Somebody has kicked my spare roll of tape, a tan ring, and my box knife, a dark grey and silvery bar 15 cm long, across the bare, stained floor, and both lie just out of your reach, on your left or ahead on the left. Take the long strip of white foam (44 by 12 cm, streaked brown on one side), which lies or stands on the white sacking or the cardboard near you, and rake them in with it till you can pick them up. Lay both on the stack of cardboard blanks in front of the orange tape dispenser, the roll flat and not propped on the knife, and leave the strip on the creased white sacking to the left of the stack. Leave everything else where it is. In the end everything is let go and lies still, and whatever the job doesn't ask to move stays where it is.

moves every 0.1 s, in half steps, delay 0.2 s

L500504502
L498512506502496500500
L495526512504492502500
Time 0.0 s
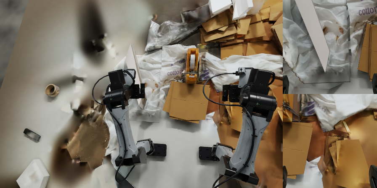C569 R561701310503588547600500493098 L445703322504589546600501491098

L493540518510488503500
L493548514512484503500
L493556510514480503500
L492566508516476503500
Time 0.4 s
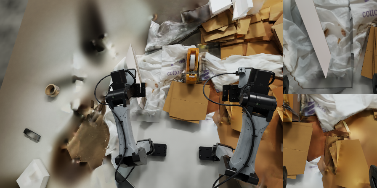C569 R561701310503588547600500493098 L444710326502588548600501494098

L492576504518472503500
L490582499518470501500
L490582493518470501500
L489580487518470499500
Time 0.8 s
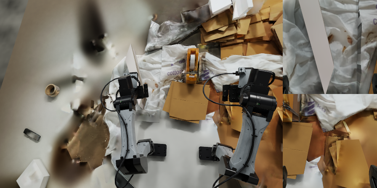C569 R561701310503588547600500493098 L443723329496583556600503503098

L489576483518472499500
L489568481518474499500
L491554480516476499500
L493540482514480497500
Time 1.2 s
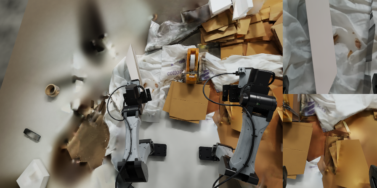C569 R561701310503588547600500493098 L442739327488577562599502516098

L493520488512484497500
L494504494508490500500
L496492500506494500500
L498488504506496500500
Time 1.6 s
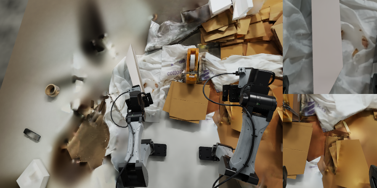C569 R561701310503588547600500493098 L441747324484575565597501523098

L498488504506496500500
L498488504508496500500
L498488504506496502500
L500490502
L500494500
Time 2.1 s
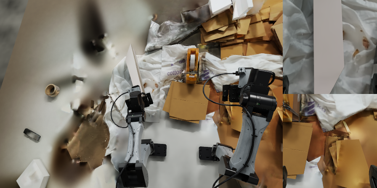C569 R561701310503588547600500493098 L441747324483574565597500525098

L498496500
hold
hold
hold
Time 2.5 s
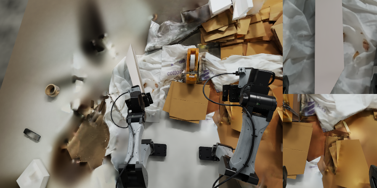C569 R561701310503588547600500493098 L441746324482573566597501526098

hold
L495518522
L488538545502502500500
L490544533
L491558521490502499500
L492552528494502498500
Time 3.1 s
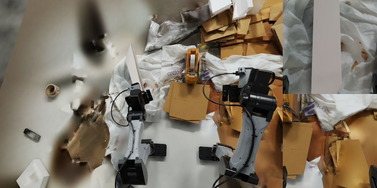C569 R561701310503588547600500493098 L441747330481569569596500526098

L488560537492504498500
L488568533490504499500
L493550518490504499500
L498532504492504498500
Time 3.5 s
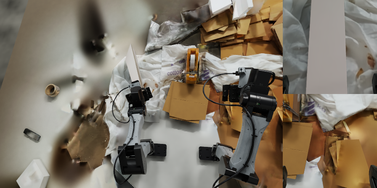C569 R561701310503588547600500493098 L439754336480569569596500528098

L498516498494504498500
L498514498496504498500
L500514498496504498460
L500514498496504498460
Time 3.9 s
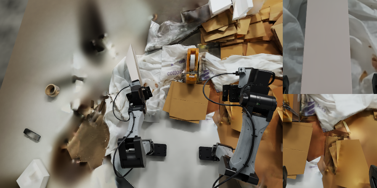C569 R561701310503588547600500493098 L438757338480571568596500528098

L500512498496504498460
L500510498496504500460
L500506498498502500460
L502504498498502500460
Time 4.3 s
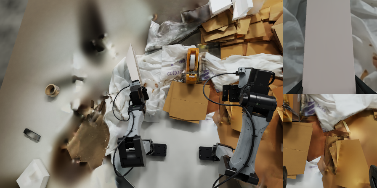C569 R561701310503588547600500493098 L438758338482572567596500526045

L502504498498502500460
L502504498498502500460
L502484498
L502464498
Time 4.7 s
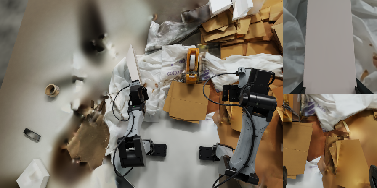C569 R561701310503588547600500493098 L438758338482572567597500526042

L500428502
L500396504
L501412510508500500490
L499434514512498501490
L497452516514498501490
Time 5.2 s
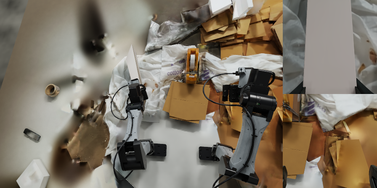C569 R561701310503588547600500493098 L438752336483576563597501525042

L497454514512496501490
L497454514514496501490
L497454516514496501490
L499458514512498501490
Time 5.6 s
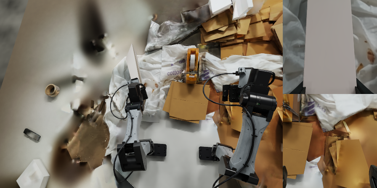C569 R561701310503588547600500493098 L438751336483576563597501524042

L499470510508498500490
L498488502
hold
hold
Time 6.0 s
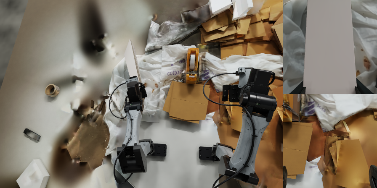C569 R561701310503588547600500493098 L438745338483572567597500524042

hold
hold
hold
L496500502
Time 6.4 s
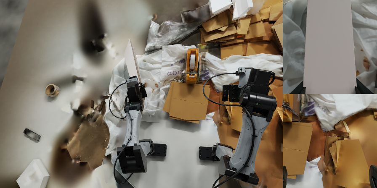C569 R561701310503588547600500493098 L438745338483572567597500525042

L485494513500500504490
L469486528503502510490
L446476545503502516490
L427476560501506522490
L406474571502508528490
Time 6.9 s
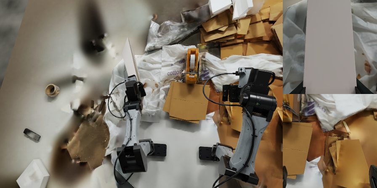C569 R561701310503588547600500493098 L436743340481571568596501526042

L386470576500510534490
L364472577498512540490
L342474577496514544490
L319478568493514550490
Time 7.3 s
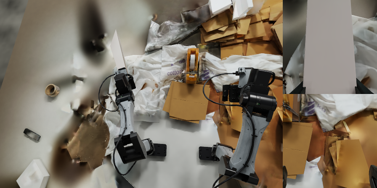C569 R561701310503588547600500493098 L418736351470565570595513529042

L299484555489514555490
L280490540483514559490
L265500519479512561490
L255510493473510564490
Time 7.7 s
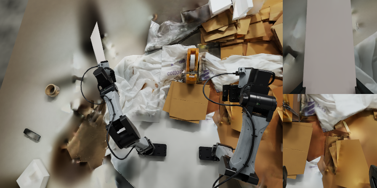C569 R561701310503588547600500493098 L385729362454555570588536530042

L250520465469508564490
L248530439463506564490
L255540413457504562490
L268548390453502561490
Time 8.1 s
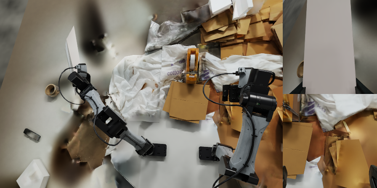C569 R561701310503588547600500493098 L341727358436543563571565528042

L285554371451500559490
L304560356449498555490
L328566347447496549490
L351568344448496543490
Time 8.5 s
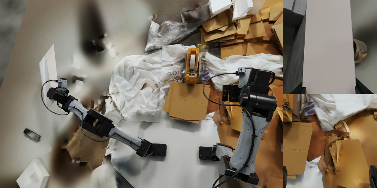C569 R561701310503588547600500493098 L300729337419530551544588518042

L376568348450496537490
L400568359452496533490
L423564376457498526490
L442562399463500520490
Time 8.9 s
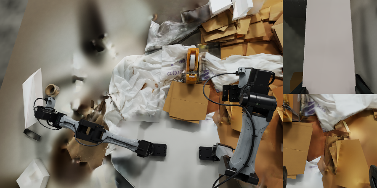C569 R561701310503588547600500493098 L274735308409520537521598499042

L460556428471502514490
L476548459478504509490
L489542489486506505490
L496538504490506503490
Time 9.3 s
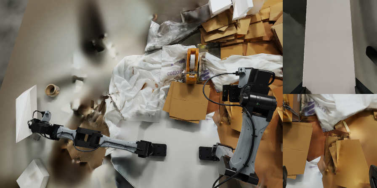C569 R561701310503588547600500493098 L265739289406515530511598484042

L496538508494506498490
L498540508496506498490
L498542508498506496490
L498546508498506496490
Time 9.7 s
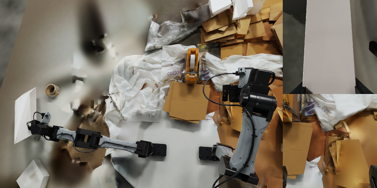C569 R561701310503588547600500493098 L264738288405513530508598480042

L498542506498504496490
L498528504
L500508500
L500492500
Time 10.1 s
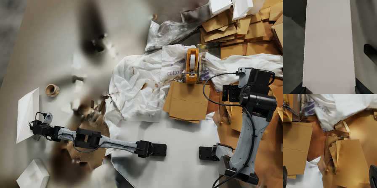C569 R561701310503588547600500493098 L264744289406516531509597479042

L500490500
L500492498
L500492498
L500492498
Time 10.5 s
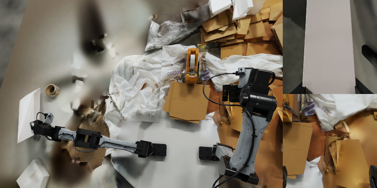C569 R561701310503588547600500493098 L264745289406516532509597478042

L500492498
L500492498
L500494498
L500494498
L500494498
L500494500
L500494498
L500494498
L500494500
L500494500
L500494498
L500494498
L500504498494500498490
L500512498490500495490
L500524500490500497490
L500532498492500498490
L500532498
L500538498
L518542507
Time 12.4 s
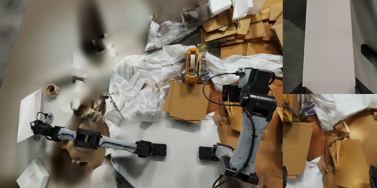C569 R561701310503588547600500493098 L264745289407517532509596475042

L535544516
L551546521497500490490
L555510525
L552490539496514498490
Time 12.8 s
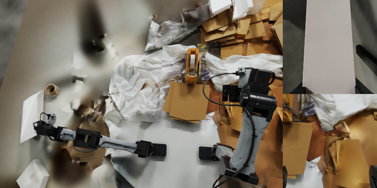C569 R561701310503588547600500493098 L266751288407517532510596475042

L545494552496526498490
L541496552496540498490
L543498556496550498490
L547498560498558498490
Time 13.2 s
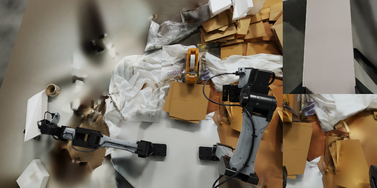C569 R561701310503588547600500493098 L272751291408518535509596475042

L551500559498562498490
L559498551498562498490
L565496549498560500490
L584494540498548502490
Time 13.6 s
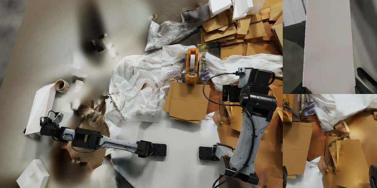C569 R561701310503588547600500493098 L277751298419518556504596474042

L602496531498536500490
L599496521498524500490
L597498515498518500490
L599500511500512498490
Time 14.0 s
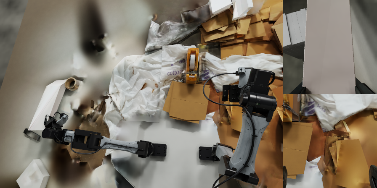C569 R561701310503588547600500493098 L287751301430518569498596473042

L595502507500510496490
L594500505500508496490
L596500505500508498490
L596502505500508498490
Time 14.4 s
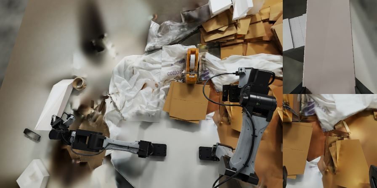C569 R561701310503588547600500493098 L300750300432517571497596473042

L595504507500506496490
L593506507500506496490
L593508509500506496490
L577508512500508494490
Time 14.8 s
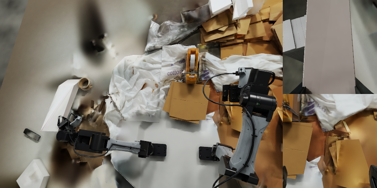C569 R561701310503588547600500493098 L313749298432517571496596473042

L561510515500508494490
L543508518500508496490
L533508518500506496490
L523500519500506496490
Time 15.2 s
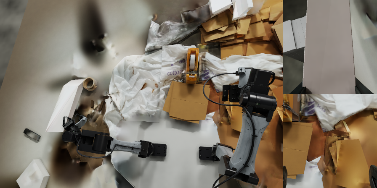C569 R561701310503588547600500493098 L321749297432517571496596473042

L517492519500506496490
L515454517509500489490
L515416517519492485490
L513420517519492489490
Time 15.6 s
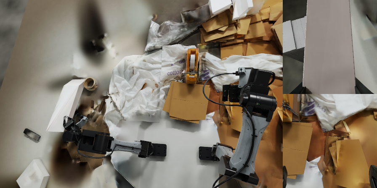C569 R561701310503588547600500493098 L322749297432518571497596473042

L509444514514494493490
L504490508508496492490
L502508506504498492490
L504508506502498494490
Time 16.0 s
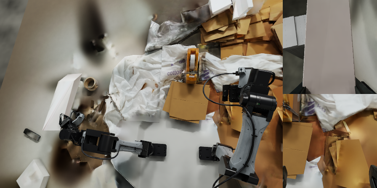C569 R561701310503588547600500493098 L323737299431514571500598480042

L504508506
L504508506
L504506506
L504504502
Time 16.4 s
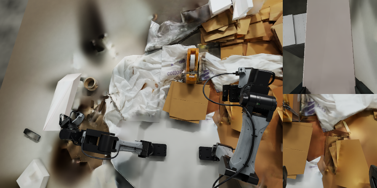C569 R561701310503588547600500493098 L323738299431515570502598481042

L504504500
hold
hold
hold
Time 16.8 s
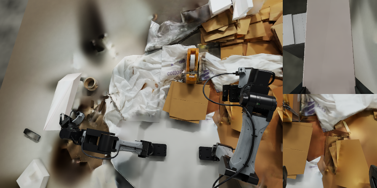C569 R561701310503588547600500493098 L323738300431515570503598481042

hold
hold
hold
hold
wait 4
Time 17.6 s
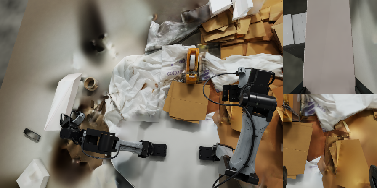C569 R561701310503588547600500493098 L323738300431516570503598481042

hold
L475498481500492500490
L452498461500484500490
L431494444500476502490
L433492450500478504490
L429508440500474500490
